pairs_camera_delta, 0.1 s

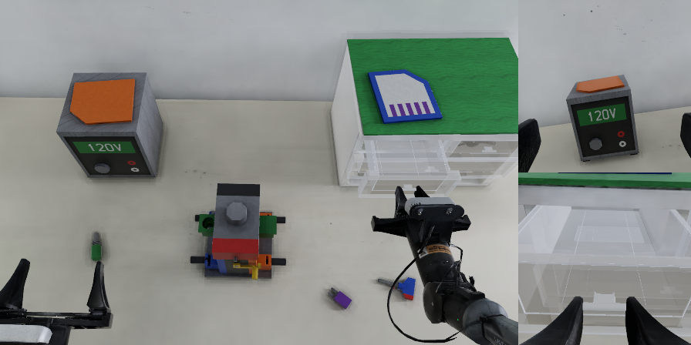R 279 39 774, -1 -69 73, 100 -1 1, 28. L -292 144 614, 0 -89 45, 99 6 11, 99. Camera 865, 0 -51 -86

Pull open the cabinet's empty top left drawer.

R: position x=-1 y=+8 z=-4 rotation rx=-0.2 ry=+0.0 rz=+0.0 grip=-28
